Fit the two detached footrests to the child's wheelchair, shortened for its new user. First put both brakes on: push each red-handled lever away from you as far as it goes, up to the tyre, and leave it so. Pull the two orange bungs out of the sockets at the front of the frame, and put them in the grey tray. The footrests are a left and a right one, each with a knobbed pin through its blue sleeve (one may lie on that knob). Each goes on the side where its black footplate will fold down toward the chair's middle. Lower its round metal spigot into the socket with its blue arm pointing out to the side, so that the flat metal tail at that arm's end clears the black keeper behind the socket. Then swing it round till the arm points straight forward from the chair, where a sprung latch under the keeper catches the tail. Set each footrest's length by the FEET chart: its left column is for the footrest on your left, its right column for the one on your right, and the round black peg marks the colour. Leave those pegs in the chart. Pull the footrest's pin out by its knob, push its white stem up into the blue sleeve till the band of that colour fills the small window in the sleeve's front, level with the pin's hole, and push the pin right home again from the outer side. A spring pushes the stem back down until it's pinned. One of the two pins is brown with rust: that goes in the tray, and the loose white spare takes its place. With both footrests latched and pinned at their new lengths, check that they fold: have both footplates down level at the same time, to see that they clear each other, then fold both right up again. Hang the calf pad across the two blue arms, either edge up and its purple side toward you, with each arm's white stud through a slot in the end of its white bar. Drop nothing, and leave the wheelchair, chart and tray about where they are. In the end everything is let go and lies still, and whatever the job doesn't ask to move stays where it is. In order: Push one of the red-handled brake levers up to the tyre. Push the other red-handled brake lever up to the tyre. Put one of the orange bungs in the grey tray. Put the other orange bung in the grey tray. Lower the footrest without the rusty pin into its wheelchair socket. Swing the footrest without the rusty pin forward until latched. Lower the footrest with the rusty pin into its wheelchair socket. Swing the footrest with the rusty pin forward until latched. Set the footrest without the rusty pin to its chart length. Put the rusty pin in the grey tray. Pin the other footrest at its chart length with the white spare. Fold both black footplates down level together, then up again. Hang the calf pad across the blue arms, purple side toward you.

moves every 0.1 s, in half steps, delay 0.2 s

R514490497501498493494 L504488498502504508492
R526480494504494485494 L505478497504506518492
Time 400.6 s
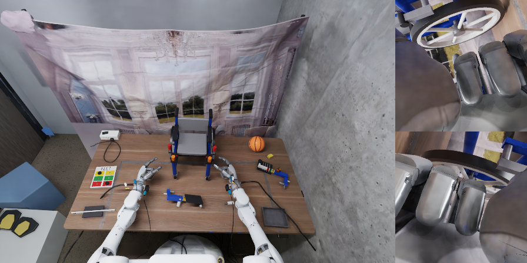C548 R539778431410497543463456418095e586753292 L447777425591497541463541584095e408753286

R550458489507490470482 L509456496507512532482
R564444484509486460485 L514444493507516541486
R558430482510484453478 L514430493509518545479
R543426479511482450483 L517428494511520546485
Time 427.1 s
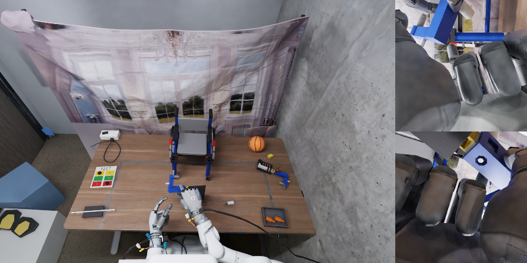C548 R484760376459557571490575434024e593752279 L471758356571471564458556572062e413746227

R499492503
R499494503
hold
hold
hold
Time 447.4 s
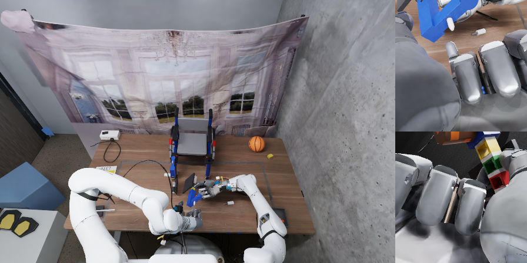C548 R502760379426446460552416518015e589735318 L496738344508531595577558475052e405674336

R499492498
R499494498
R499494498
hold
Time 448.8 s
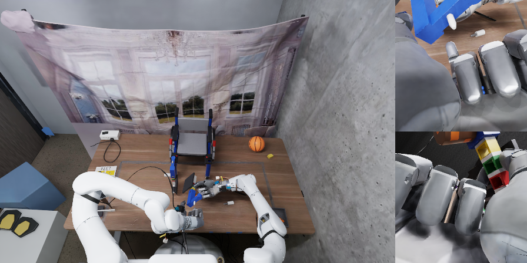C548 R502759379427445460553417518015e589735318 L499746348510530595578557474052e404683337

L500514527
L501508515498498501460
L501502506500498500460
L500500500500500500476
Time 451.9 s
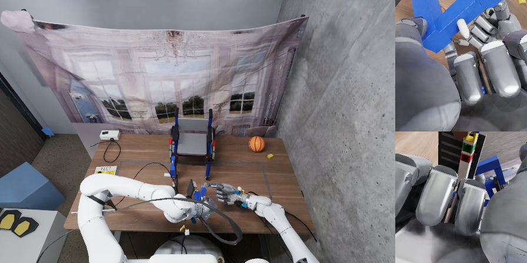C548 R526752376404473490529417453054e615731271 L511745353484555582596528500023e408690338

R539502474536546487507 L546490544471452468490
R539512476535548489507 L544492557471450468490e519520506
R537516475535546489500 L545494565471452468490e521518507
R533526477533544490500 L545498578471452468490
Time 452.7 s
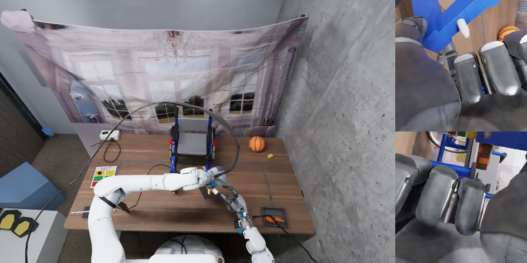C548 R542755370409485538473452417067e598740233 L528741375475589539583499556023e416700341

R503502501 L544508625471452468490
R501498502 L536508614475458472490
L530508597480464477490
L522506567485476483490
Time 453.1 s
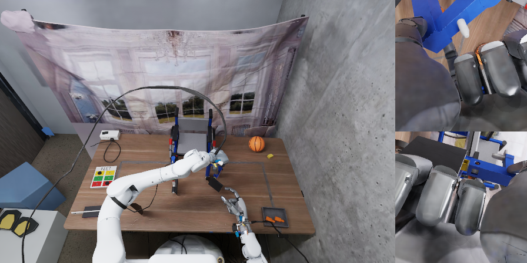C548 R544758369413484547463459417067e591743230 L537742401490599511556497583023e428705343

L516502546489484487490
L509500522495492494490
L505498506
L504498500
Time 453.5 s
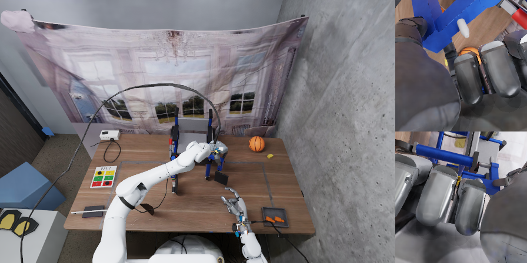C548 R544758369413484547463459417067e591743230 L540743413499600500542500591023e435707344

L504498498
L504498498
L504498498
L504498498
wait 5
L498510496502500504490
L496518493504500507490
L496526493503500505490
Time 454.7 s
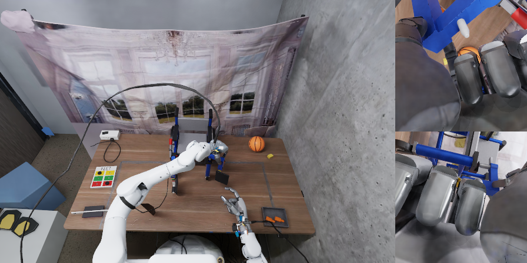C548 R544758369413484547463459417067e591743230 L541743414500600500542500591023e436707344

L498526496
L496532502
L495536503
L495540498
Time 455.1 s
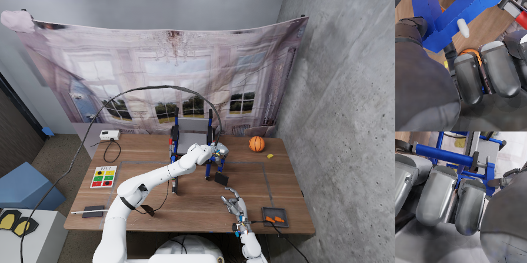C548 R544758369413484547463459417067e591743230 L541746412498600502542499591023e436708343

L496538497
L497524499
L496514497
L497506499
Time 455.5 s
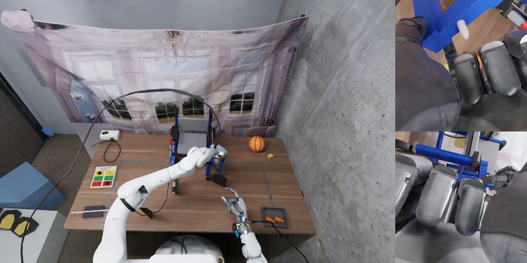C548 R544758369413484547463459417067e591743230 L541752413498600502541499591023e436711342

L497506499
L497506499
L497506499
L499506498
L499504498
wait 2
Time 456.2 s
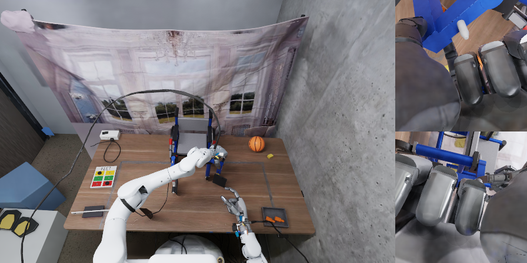C548 R544758369413484547463459417067e591743230 L541753413497600502542499591023e436711342

L499502498500500500531
L499502498500500500531
L499502498500500500523
hold
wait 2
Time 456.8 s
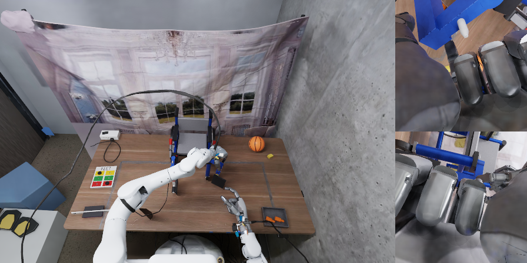C548 R544758369413484547463459417067e591743230 L541753412497600502542499591047e436711342

hold
L493498495500504500500
L487496487500508500500
L478492478500514500500
L474490470500520500500
L469494469500528500500
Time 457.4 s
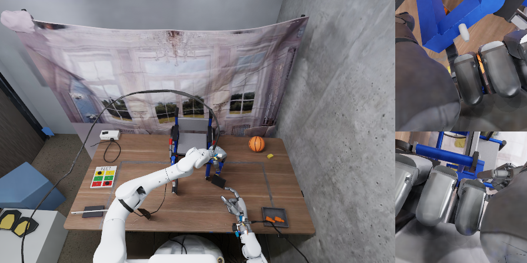C548 R544758369413484547463459417067e591743230 L539753411497600502545500589048e433711342

L467496469500532500500
L461498475500534500500
L458498478501536502500
L454496492503532501500
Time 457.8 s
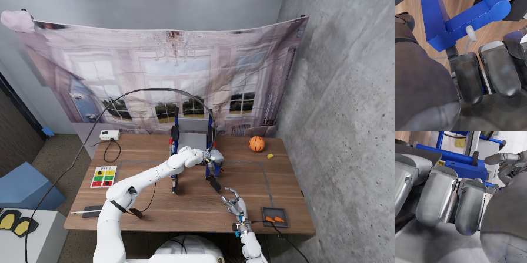C548 R544758369413484547463459417067e591743230 L533753403498600502563500578048e424710341

L454496496502530499500
L460496500500526500500
L465496506501520502500
L474496506501514502500
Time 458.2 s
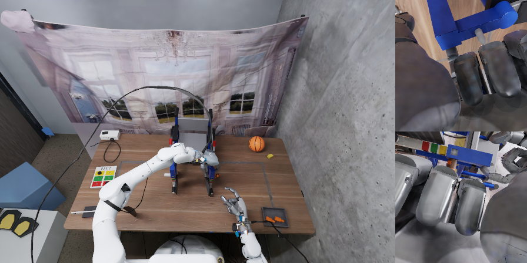C548 R544758369413484547463459417067e591743230 L526753399498600503580500560048e419707340

L480498505500512500500
L491498504500506500500
L495500503
L496500502
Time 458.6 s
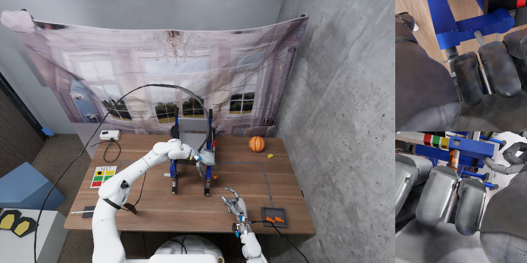C548 R544758369413484547463459417067e591743230 L521752399499600503585500552048e419704341

L496500502
L496500502
L497500504
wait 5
R493494495508492494500 L510496497
R485490487516484488500 L522490491
R477484480527474478500 L529464468
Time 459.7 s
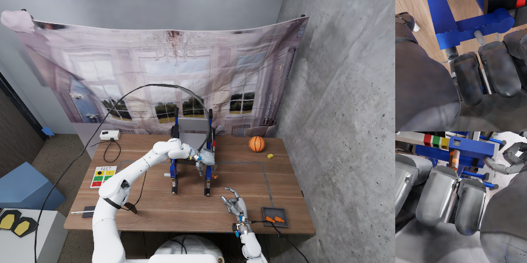C548 R543758369413483546464460416067e592743231 L521752400498600503586500552048e420704341

R472480476535468472500 L533440444500502496500
R471476477540464467500 L480446441488494481500
R469474477541464466500 L425468448476484469500
R469476482543464465500 L375498459464474464500
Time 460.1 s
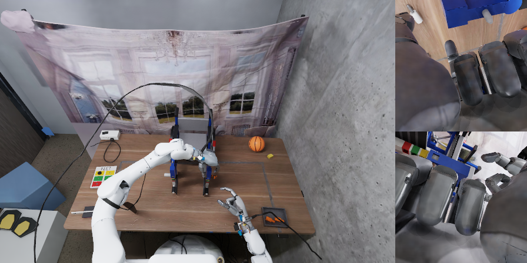C548 R538754364405489528475479406067e595744236 L524747395497600502585501553048e419703341

R468478485542466464500 L368504454461474461500
R468482489544468463500 L367512461461470461506
R466482490544468463500 L373516464460470460506
R465486497546470462500 L380524470461468461506
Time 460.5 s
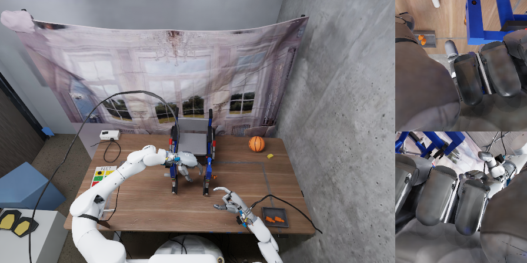C548 R530749358401512499503516401067e600745252 L501742385526594479573495568049e394709323

R464488500548472461500 L386528476459466462500
R464492504547474459500 L395534482459466462500
R465492506547476459500 L403540488460466464500e476518429
R464496509548476461500 L414548493458464465505e485524438
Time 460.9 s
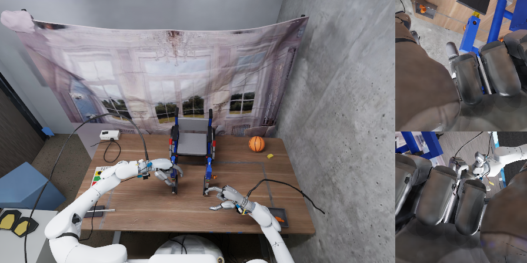C548 R522747356410541487531541414067e603746268 L477744381557574465555497584055e381710304

R462496510548478461500 L421550499458464465505
R461500515549480460500 L434556506458464465505
R459500516552480461500 L441560511458462465500
R458504519552484461500 L453568519458460465500
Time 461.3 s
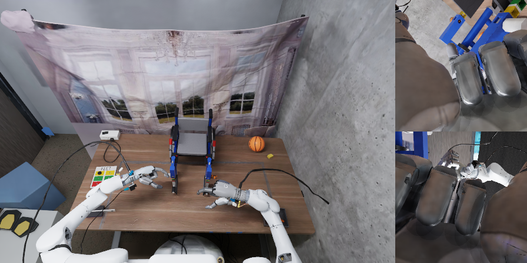C548 R515749357428569492557552437067e602744282 L460751381582546465533511594060e377714292

R458508523550486462500e491488554 L461572524459460467500
R458512523550488462496e489488550 L476574528462464468500
R459516525552488461500 L485570528463466471500
R454518525552488461500 L493554521473474477500
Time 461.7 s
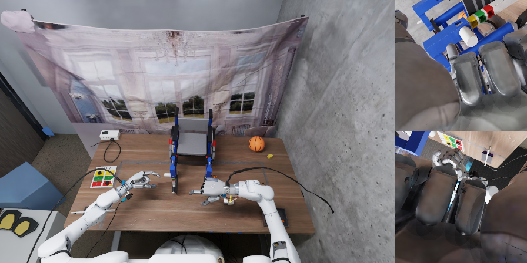C548 R508752362451586514578550462067e599744293 L449763387597516482512532594062e378719287

R454522529553490463500 L497536513481482485500e512528488
R452526533554492465500e477504527 L502516508491492491500
R452532533552494465500e485502519 L502502504
R452538533552496465500 L502496504
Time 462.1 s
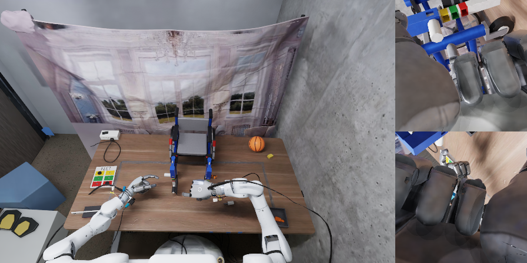C548 R500758369475586545592535483066e593745300 L447773391600502496503547588062e380724285

R447544533552496465500
R446542527549494469500e487506506
R445544520546494471500e503494510
R460538513535494476500
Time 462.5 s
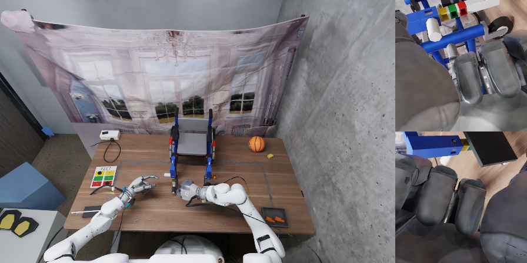C548 R494765379494569572598516492066e588747302 L447773392600501497502547588062e381725285

R466530499522494482500
R484516499512498492500
R492506497
hold
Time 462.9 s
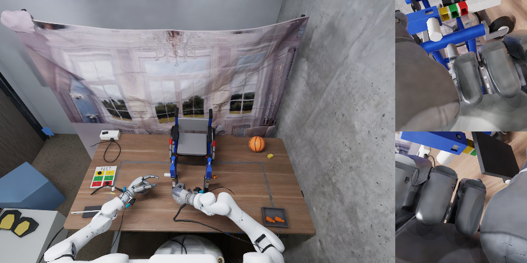C548 R487772384503548588600501496066e587747304 L447773392600500497502547588062e381725285

hold
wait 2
R488514504499498498490 L510498515501498502492
R477526507499498498490 L520496531501496502492
R461538512498496501480 L533488548503496501480
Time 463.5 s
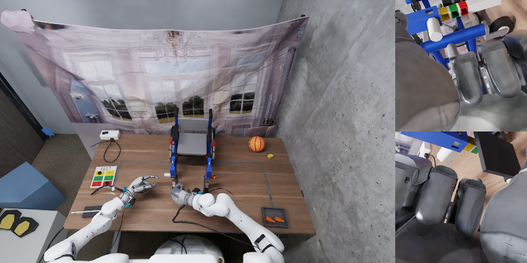C548 R486772383503547588600500497066e587747304 L447773392600500497502547588062e381725285

R453546514498496501484 L539484561503496501484
R464544522497496499489 L544486552503496501489
R476538528 L546488535
R493526535 L543496515
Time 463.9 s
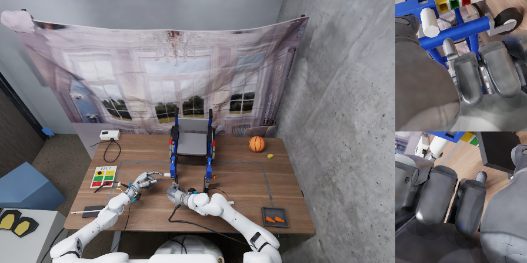C548 R479779386501547588600500499037e583748307 L454772401600501501499547588037e384728289

R498520532 L539498503
R501510520500500500467 L522500500500500500467
R500504509500500500467 L509500500500500500467
R498502501500500500494 L500500500498500501487
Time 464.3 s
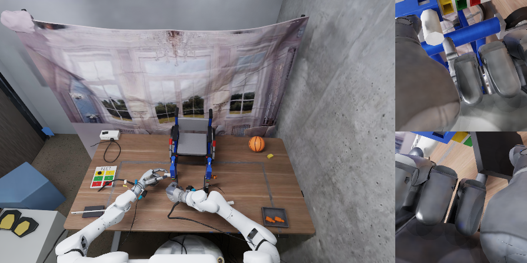C548 R477784392500548588600500500020e581747309 L461771404600501502498546589025e386730292

L502500499498502501487
L502500499500502500487
hold
hold
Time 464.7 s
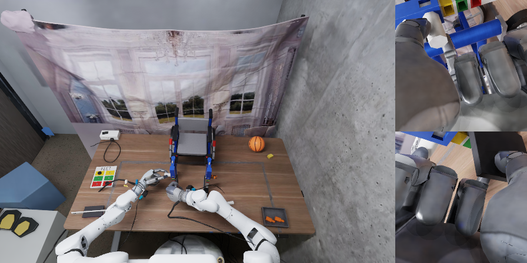C548 R477784392500547588600500500006e581747310 L462771404600501502498547588016e386730292

hold
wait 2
R495500498500506500496 L492500502500506500490
R488500499500512500496 L484500503500512500490
R491500500500510500496 L476502505500508500490
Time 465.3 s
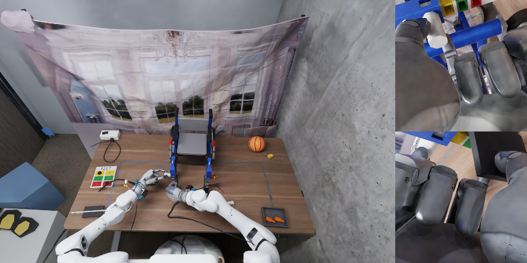C548 R477785392501547588600500499006e580747310 L461771404600501501499546589016e386730292

L470502503
R505502502 L474502502
R507502501 L481502503
R505502502 L489502501
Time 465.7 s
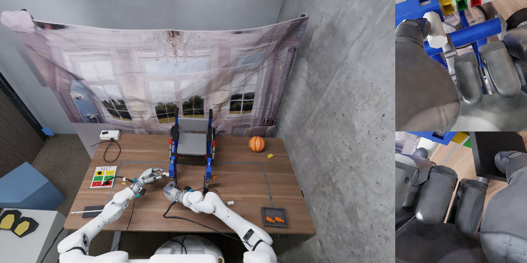C548 R474784392504547588600500495006e577749309 L459771405600500496504546588016e387731294

R505502502 L492502502
R505500502 L492502502
R503500501 L492502502
L492500502
L494500501
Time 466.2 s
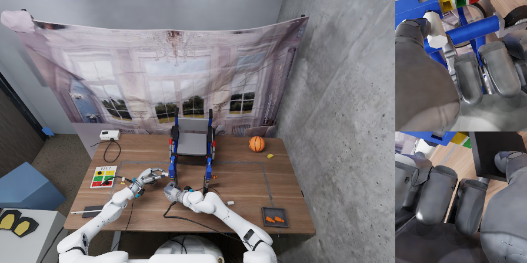C548 R475785392505548588600500494006e577749309 L458771405600501496503546589016e386730294

L496500500
hold
hold
hold
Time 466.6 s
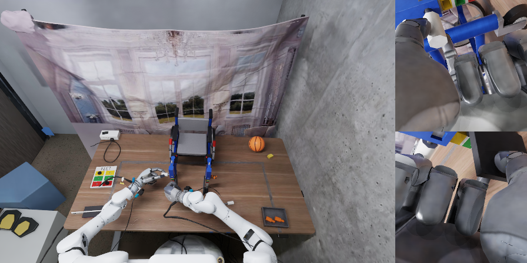C548 R475785392505548588600500494006e577749309 L457771405600501496503546589016e386730294

hold
L492500502
L483500502
L479500502
L479500502
R498482501 L489500501
R498468501
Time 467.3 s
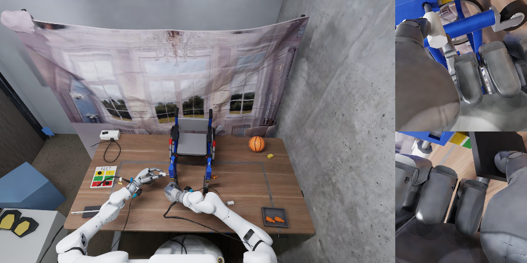C548 R475785392505548588600499494006e577749309 L454771405600501496503547588016e386730293

R495456503
R492454502 L504498500
R495468503
R495480503
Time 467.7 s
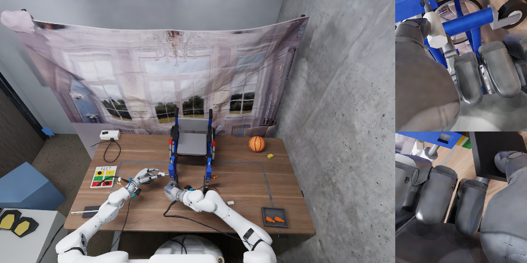C548 R476781392506548587600499494006e576749310 L452771405600501496503547588016e386730293

R496490502
R496490502
R495490503
R496490502
R496492502
R498496501
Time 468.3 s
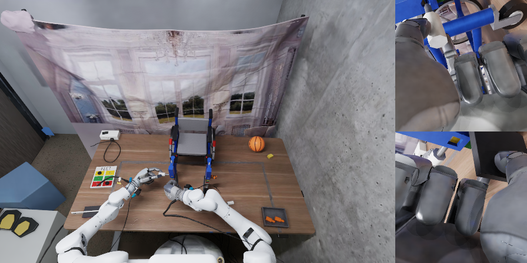C548 R476779392505548588600499494006e576749310 L453771405600501496503546588016e386730293

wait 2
R498496501 L501498502
R498494501 L503496501501498502490
R500494500 L509496500
L512498496
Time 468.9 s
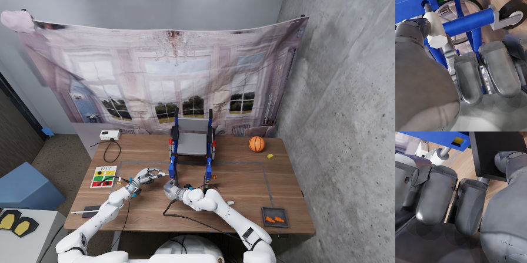C548 R475778392505548588600500494006e576748311 L453771405600501497502546589016e386730293

L513504496
L518502496
L520500495
L523500493
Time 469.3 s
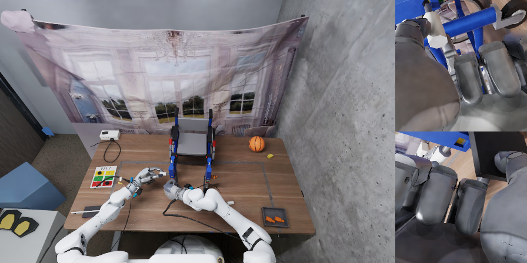C548 R475777392505547588600500494006e576748311 L454770406600502498501546589016e386729293

L521502492
R496500497 L520502490
R496500497 L518502491
R496500497 L518502491
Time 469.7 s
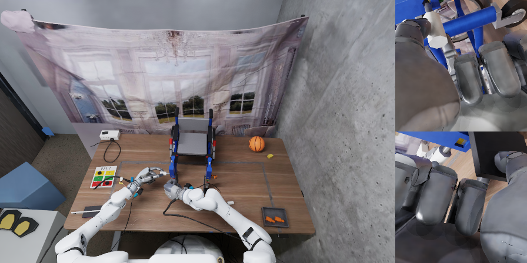C548 R476777393506547588600500494006e576748311 L455770406600502499500546589016e385729293

R496500497 L518502491
R496500497 L518502491
R496500497 L518502491
R496500497 L518502491
R496500497 L518502491
R496500497 L518502491
L508502494
L501502497
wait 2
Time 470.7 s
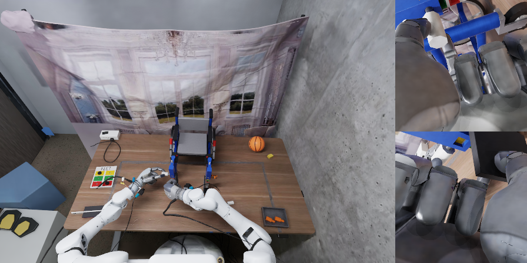C548 R475777392505548588600500494006e576748311 L457770405600501498502546589016e386730293

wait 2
L508502498
L517502498
L523500497
L523500497
L514500497
L506500499
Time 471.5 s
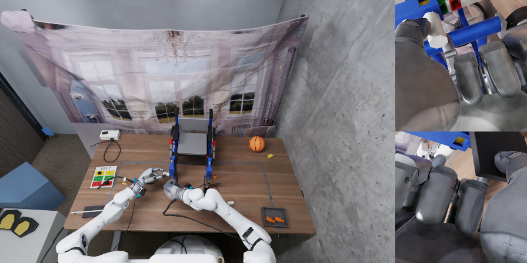C548 R475777392505548588600500494006e576748311 L460770405600502497501546589016e386730293

hold
L504500500
L504500500
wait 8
R499500498500500500529 L502500499500502500520
R499500498500500500529 L502500499500502500520
R500500500500500500518 L503498501500500500515
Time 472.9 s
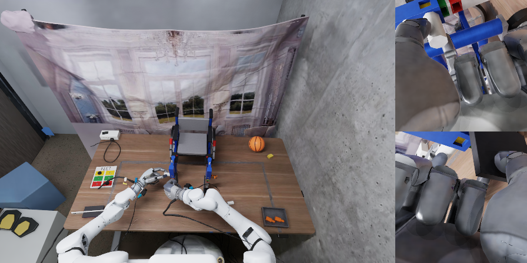C548 R475777392505547588600500494009e575748311 L461770405600502497502546589016e386730293

R506508499 L495496507
R506508499 L493496504
R506508499 L493498504
R504506498 L495498503
